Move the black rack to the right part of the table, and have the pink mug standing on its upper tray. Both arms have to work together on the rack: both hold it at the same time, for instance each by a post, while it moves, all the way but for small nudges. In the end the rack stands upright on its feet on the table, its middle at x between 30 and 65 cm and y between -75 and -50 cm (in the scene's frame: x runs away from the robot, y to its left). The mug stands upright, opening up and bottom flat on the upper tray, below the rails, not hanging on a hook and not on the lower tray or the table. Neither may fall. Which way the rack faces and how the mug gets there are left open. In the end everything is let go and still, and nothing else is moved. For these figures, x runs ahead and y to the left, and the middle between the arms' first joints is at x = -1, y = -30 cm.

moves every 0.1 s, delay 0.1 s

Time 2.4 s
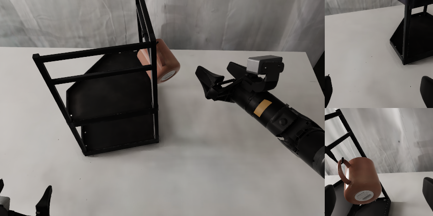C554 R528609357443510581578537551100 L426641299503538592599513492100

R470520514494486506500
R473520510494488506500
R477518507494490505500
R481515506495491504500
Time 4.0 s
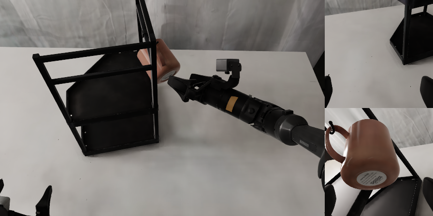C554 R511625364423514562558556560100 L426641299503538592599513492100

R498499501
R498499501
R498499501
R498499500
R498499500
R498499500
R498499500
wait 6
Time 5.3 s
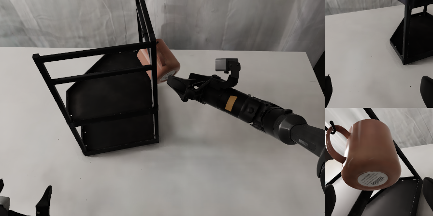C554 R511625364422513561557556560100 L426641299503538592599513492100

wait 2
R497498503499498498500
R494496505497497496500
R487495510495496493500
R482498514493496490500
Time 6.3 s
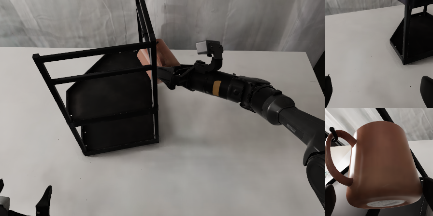C554 R500623370419523553556555562100 L426641299503538592599513492100

R492506511
R498503507
R502501504499503499460
R503501504500503499460
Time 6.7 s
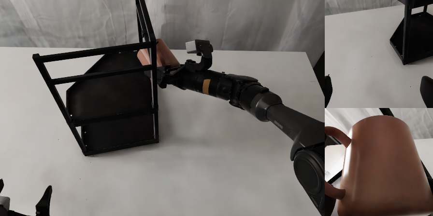C554 R497625372419524553556555562093 L426641299503538592599513492100

R503501504500502500476
R502499503500501500479
R502491504500501500479
R502484505500501500479
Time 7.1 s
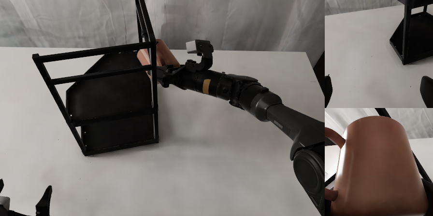C554 R497626373419525554557555561082 L426641299503538592599513492100

R503476506
R504468507
R509466508503502501490 L505494502501502498460
R515467510503502502490 L511489504502504496460
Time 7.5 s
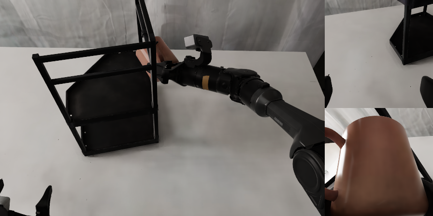C554 R497623373419528552557556560082 L426641299503538592599513492092

R524471510504503502490 L520478508503508491460
R530472509504502502490 L527468511505510488475
R527475506504501502490 L526467511505509488488
R528474500506501502490 L526466511505509487500
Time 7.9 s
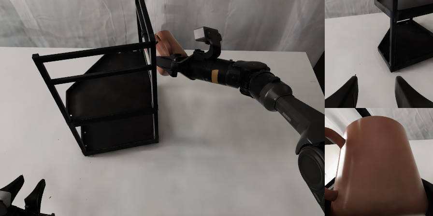C554 R504622377420529553559556558082 L432636301513536592598506484042

R530473495508502501490 L528466511504509486500
R530475492509502500490 L527467511504509487500
R527477481512503498490 L527467511503508486500
R524477470515504497490 L527467512503508486500
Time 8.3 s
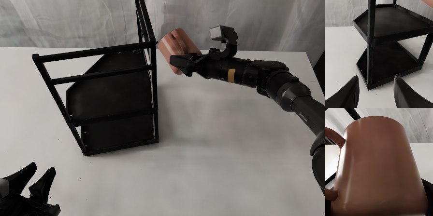C554 R512620375421528555560553560082 L441627304528530591596493473040

R522477463517504496490 L528466512502508485500
R522476463519505496490 L530465513501507484500
R523477464519506495490 L531465514500507483500
R523479467518507495490 L530467513500506484500
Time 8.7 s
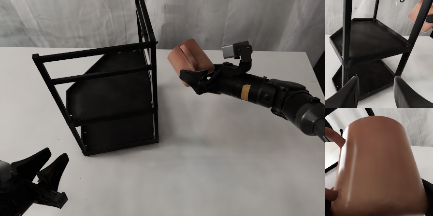C554 R518618362424526559564539566082 L450617307541525588591480464040

R521481471518507495490 L531468514499505483500
R519482474518507495490 L533469514498505483500
R518483476518507495490 L533470514498505483500
R516484480517507495490 L535473514497504484500
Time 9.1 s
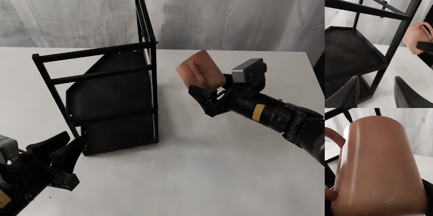C554 R523616351428521566570523568082 L461608311551519584583465457040

R514485483517507495490 L537476514495503484500
R512486485517506495490 L539477514494503484500
R509486487518506495490 L541481513494501486500
R506486489518506495490 L542485512493501487500
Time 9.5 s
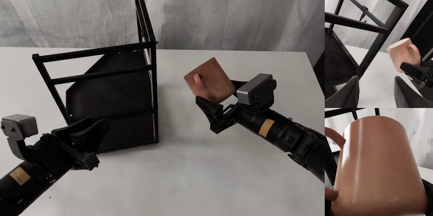C554 R527615345434516573575506566082 L473601315559514580573448456040

R505485490518505495490 L541489511492500488500
R505485490518505495490 L542494508491500489500
R504484490518505495490 L544498505491500490500
R503484490518504496490 L544502503490499491500
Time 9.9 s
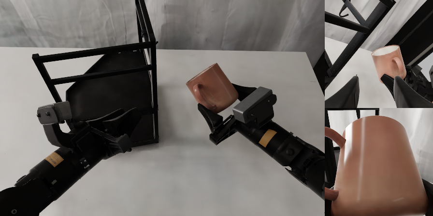C554 R528616342439512578577489562082 L488599318561515578566436460040

R503483490518504497490 L541504500491499493500
R503482491517504498490 L535506498492499494500
R503482492515503498490 L529506497493499496500
R504482494513503499490 L524505497494499497500
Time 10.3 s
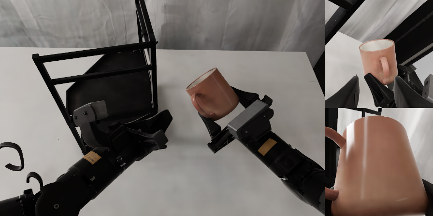C554 R529616339442505581577473557082 L502601318562519576561428468040

R503482494512502500490 L520504497495499497500
R503483495510502502490 L514502498497499498500
R502483495509502502490 L512502498
R502484496508501502490 L511502498498499499500
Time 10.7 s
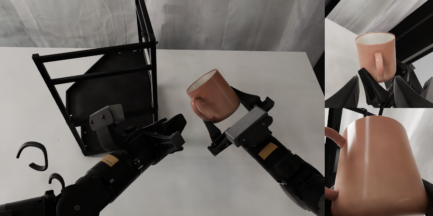C554 R529616338443502582577467554082 L506603317562521576561426472040

R503484496508501502490 L511502497
R503484496508501502490 L510503497497500499500
R503485496508501502490 L510503497
R503485496508502502490 L510502497498500499500
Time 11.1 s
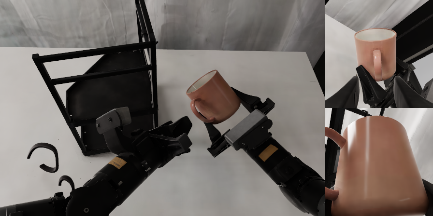C554 R529615337443500582577464553082 L509604316561523576560425474040

R502485497506502502490 L508501498
R502486498505501503490 L506500499
R503486498505501503490 L504499499
R503486498504501503490 L504499499
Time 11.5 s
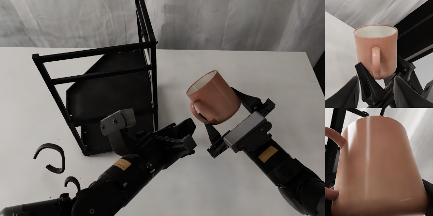C554 R529615337444499583577462552082 L510605316561524576560424475040

R502486498504501503490 L503499499
R502486498504501504490 L503499499
R503486498504501503490 L503499499
R503486498505501503490 L503499499
R503487498504501503490 L503499499
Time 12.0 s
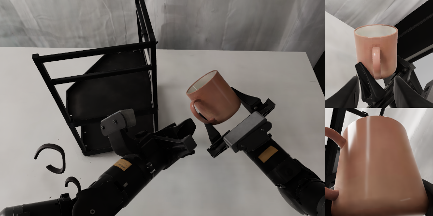C554 R529615337444499583577462551082 L510605316561524576560424475040

R503486498504500503490 L503499500
R503486498504501503490 L502499500
R502486498504500503490
R502486498505500503490
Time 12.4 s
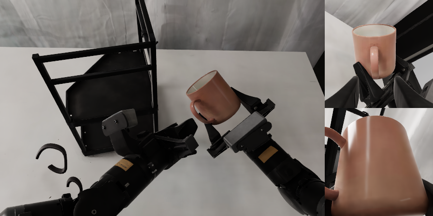C554 R529615337444499583577462552082 L511605315561523575560424475040

R502486498504500503490
R502486498504500503490
R502486498504501503490 L506504506500499499500
R502486498504501503490 L512508513499497498500
R503486498504501503490 L517510521499497497500
R503486499505501503490 L520509526500497498500
R503486498504501503490 L517506525
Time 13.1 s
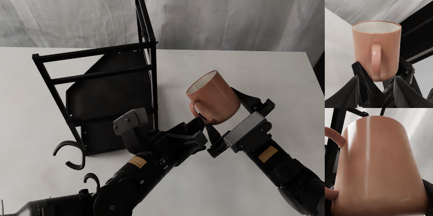C554 R529615337444499583577462552082 L516608319560524576559422479040

R503486498504501503490 L515504522
R503486498504501503490 L509502513
R503487498504501503490 L505501506
R503487498504501503490 L503500502501502500460
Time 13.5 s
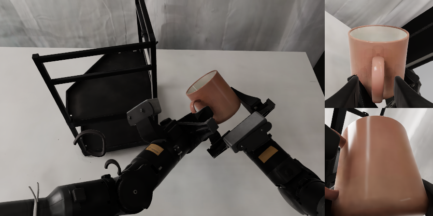C554 R529615337444498583577462552082 L520610326558523578558421480040

R503486499504501503490 L502500501501502500460
R503487499504501503490 L501500501501502500476
R503487498504501503490 L501500501500501501491
R502487498504500503490 L501500500500501501491
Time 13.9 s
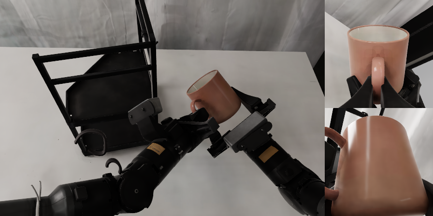C554 R529615337444498583577462551082 L521610326559522578558421479009

R502487498504500503490 L501500500500501501491
R502490498504500503519 L500498501
R501494498504500503519 L500497501
R501498498504500503513 L500494500
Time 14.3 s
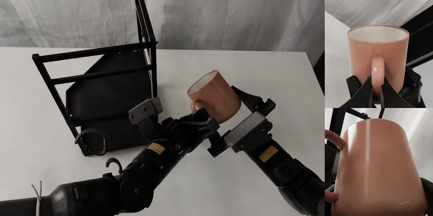C554 R529613337443495582577462551098 L521611326559525577559422480010

R503507499 L499486501
R509508491499502500500 L499485502
R515509484497503499500 L498483503503500498491
R522510474494504497500 L491483498505499499491
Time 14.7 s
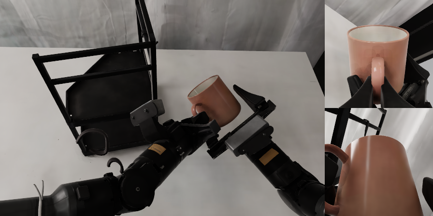C554 R529614335443493582577462550099 L521612326559527576560423481010

R526511468493504496500 L485483492507497501491
R523512471493503496500 L482483492507497502491
R515511478492501498500 L471483488509494505491
R508511484490499498500 L463483483511493507491
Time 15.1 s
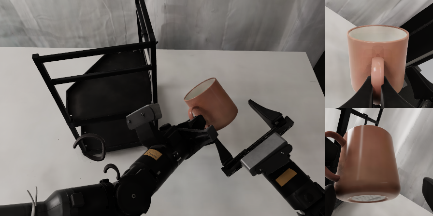C554 R536615325445499584577461550099 L518612323557527578564426479010

R505511486490499499500 L460483482512492509491
R492509498489496500500 L457485484513492512491
R480506510488493502500 L454488486514491515491
R483503512491495502500 L465488492511493511491
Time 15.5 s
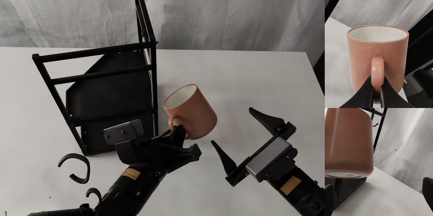C554 R535616323442506581575466557099 L507611317549525584574437476010

R479503515491494503460 L466490496511494512491
R475506518489493503460 L465492496511494515491
R469504521488490504472 L460494497513495519491
R467503521488490504491 L458495498513495521491
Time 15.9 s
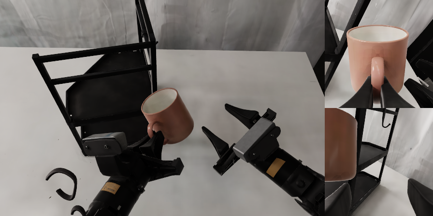C554 R526616328434511574570475566062 L497612314539524589585453475010

R466504521488490504500 L457494499513498521491
R468503520488490503500 L459492499513500520491
R479504515491493502500 L470491499511500514491
R482504512492495501500 L473490499510501511491
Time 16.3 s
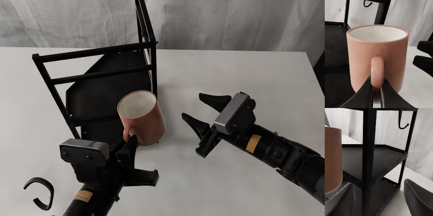C554 R515616335424515564562487577057 L485614313533523592593478472010

R483504511493495501500 L475489498510503509491
R484503511493495502500 L476488498510504509491
R487503510494496502500 L480488498509503508491
R491502506496497501500 L487489499508503505491
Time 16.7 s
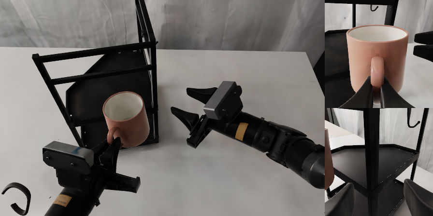C554 R509616339420518557557494582057 L477613312533521592594490469010

R492501504497498501500 L490489499507503504491
R493500504497498501500 L491489499506503503491
R492501505497498501500 L491489499506503502491
R493501505497498501500 L491490499506502502491
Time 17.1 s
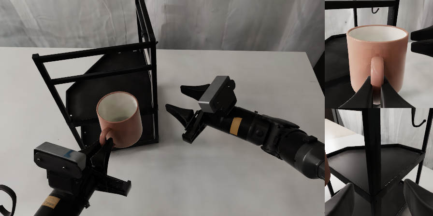C554 R506616341418519554555497584057 L474613312534520592594496466010

R493501504497498501500 L492490499506502502491
R494500504497498501500 L493490500506502502491
R496500502 L495490500505502501491
R498501501 L497490500504502500491
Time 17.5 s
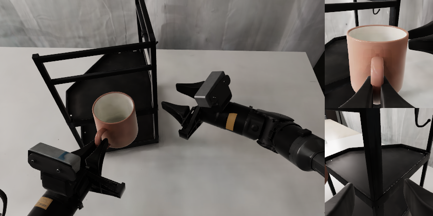C554 R504616343417519552553500585057 L472613312535519592594499465010

L498490500504501499491
L498491501504501499491
L498491501504501499491
L498491501504501499491
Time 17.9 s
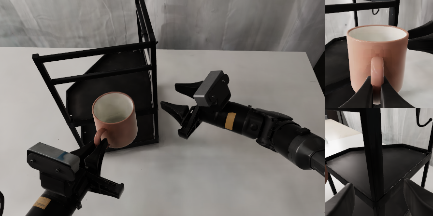C554 R504617343416520551552501585057 L472613312535519592593500464010

L498491500504501499491
L498490500504501499491
L498490500504500499491
L498491501504500499491
L497490501504500499491
L497490501504500499491
L497491501504500499491
L497490501504500499491
L497490501504500499491
L497490501504500499491
L497491501504500499491
L497491501504500499491
L497492501504500499491
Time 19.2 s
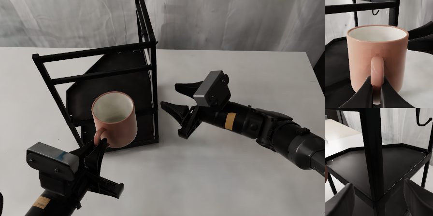C554 R504617343416520551552501585057 L472612311536518592593500463009

L497492501503500499491
L497493501503500499491
L498493501503500499491
L499493501
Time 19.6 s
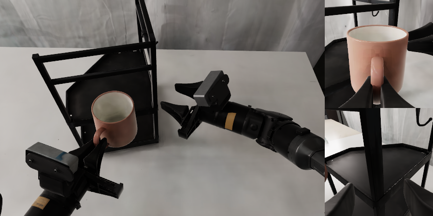C554 R504617343416520551552501585057 L471612311536518592593500463009

L498493501
L499494501
L499494500
L499493500
L498494501
L498494501
L498494501
L498494501
L497500503505498499491
L497506506507497498491
L496505520507491498491
L496501534505486499491
L498496528504489499491
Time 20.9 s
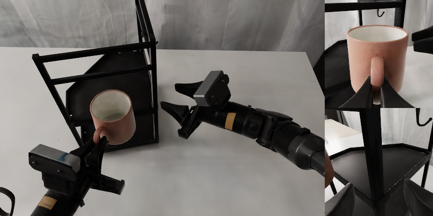C554 R504617343416520551552501585057 L470615315530515594595501469009

L499491531504488498491
L499490536504487498491
L498490530504489498491
L497490532504488498491
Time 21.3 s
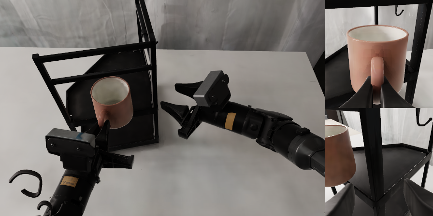C554 R504617343416520551552501585057 L470617326517515597599502483009

L496490536504486498491
L498489529504489499491
L496492528504488499491
L495496528504488499491
